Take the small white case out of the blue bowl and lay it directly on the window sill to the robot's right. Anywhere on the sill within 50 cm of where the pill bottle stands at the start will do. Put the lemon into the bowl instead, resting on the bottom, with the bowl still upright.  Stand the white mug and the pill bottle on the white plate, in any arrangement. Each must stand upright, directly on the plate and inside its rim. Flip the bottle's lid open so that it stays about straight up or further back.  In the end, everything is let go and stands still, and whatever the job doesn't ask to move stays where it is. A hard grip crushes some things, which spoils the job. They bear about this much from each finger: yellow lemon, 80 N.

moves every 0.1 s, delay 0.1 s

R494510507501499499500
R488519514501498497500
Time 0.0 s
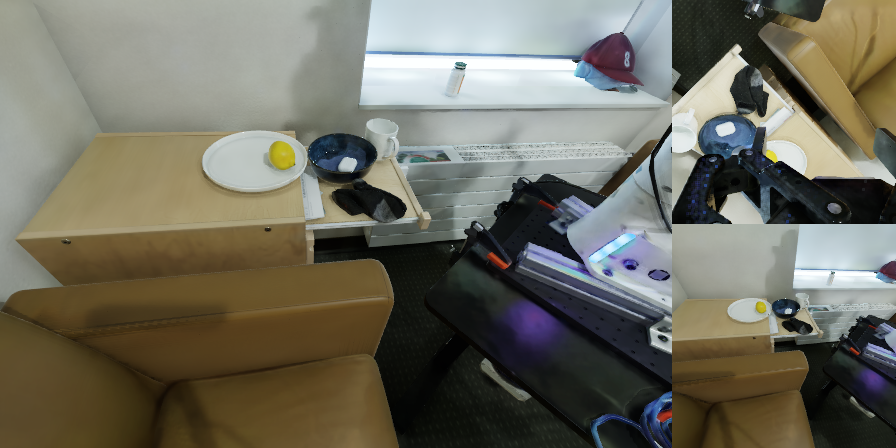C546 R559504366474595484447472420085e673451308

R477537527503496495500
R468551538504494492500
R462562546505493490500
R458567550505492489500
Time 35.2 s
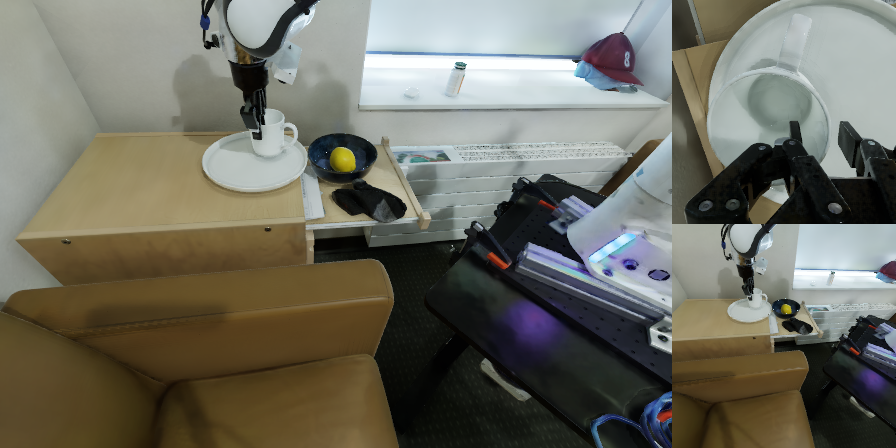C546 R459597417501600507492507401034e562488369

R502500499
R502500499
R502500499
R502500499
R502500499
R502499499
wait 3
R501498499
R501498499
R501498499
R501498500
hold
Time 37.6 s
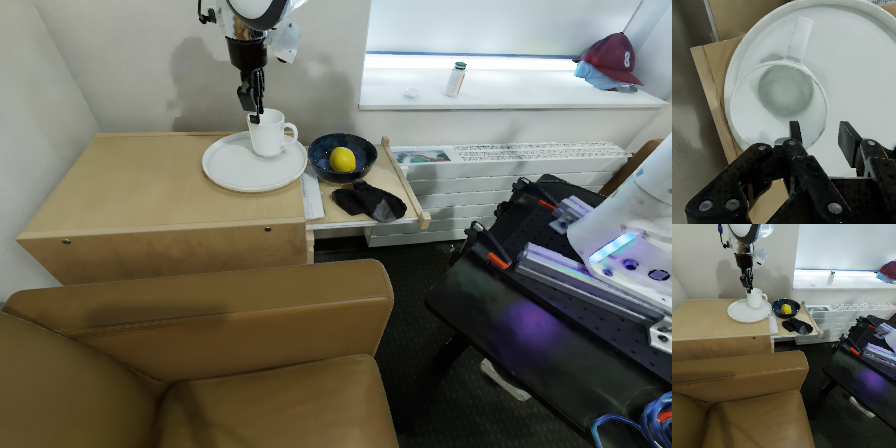C546 R460585418499600508491508401035e566480368

R588461519494515498515
R599469522494517498508
R601475522495517500513
R599478520496517501507
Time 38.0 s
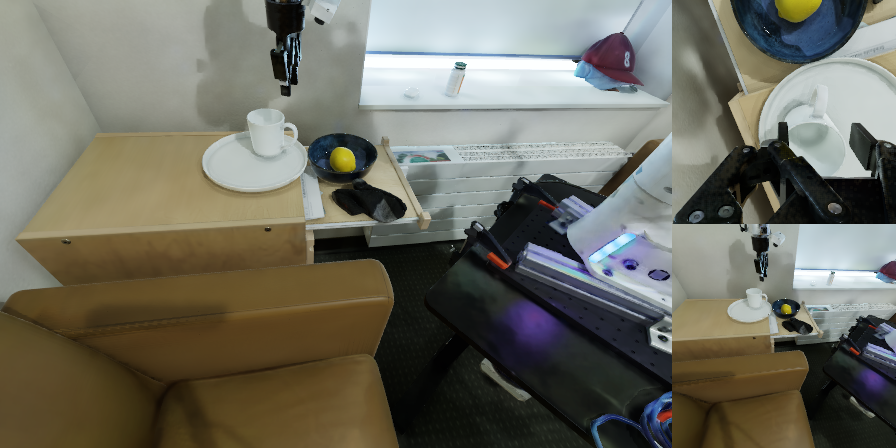C546 R482572426501600503478503402053e579463369

R597482518498516501505
R595485519499515501500
R593488519499514501500
R591491521500514502500
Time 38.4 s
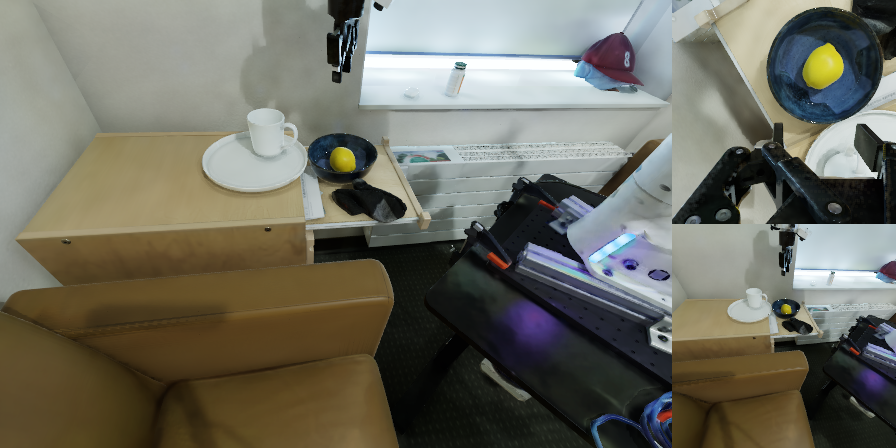C546 R511568434502600500462501407059e594450366

R589493524500514502500
R587494527500514502500
R582495534500513502500
R578495540501513503500
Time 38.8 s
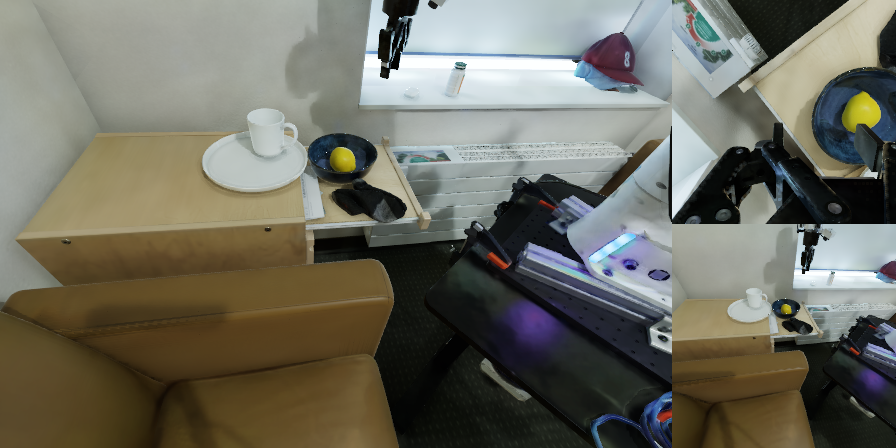C546 R541567442502600499449501414059e607443363

R573496549501513503500
R569497555501512502500
R563498564501512502500
R558499570501511502500
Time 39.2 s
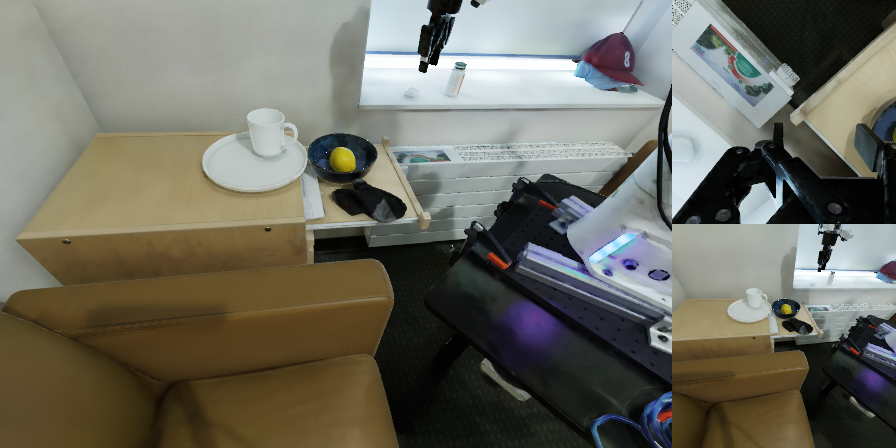C546 R564567453501600499439500421059e614441363

R551500579501511501500
R546502588501510500500
R543505593500510499500
R541507595498509499500
